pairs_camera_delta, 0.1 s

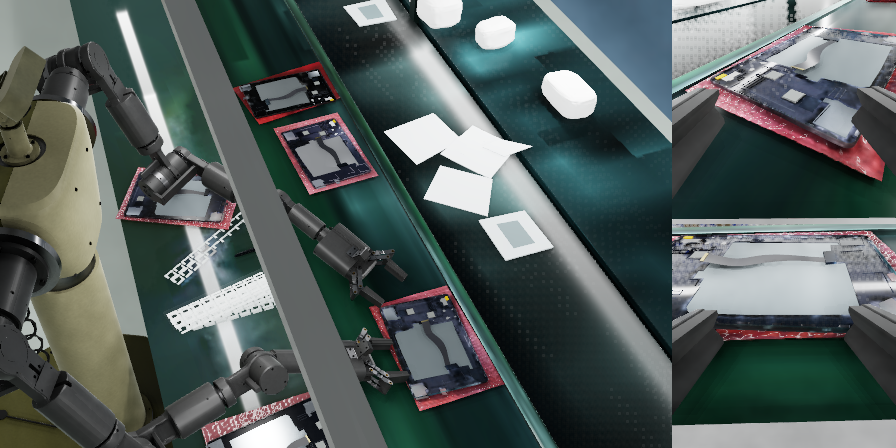R 133 291 1786, 86 7 51, 34 67 -66, 76. L 132 153 1889, 77 61 -19, -61 60 -52, 78. Base. Head 0 47. Camera 1486, 0 -70 -71

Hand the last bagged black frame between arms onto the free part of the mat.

R: position x=+13 y=-5 z=+4 rotation rx=+0.1 ry=+0.0 rz=-0.1 grip=+1 | L: position x=+0 y=+3 z=+3 rotation rx=+0.1 ry=+0.1 rz=-0.1 | base forward=+0 left=+0 turn_left=+0.0
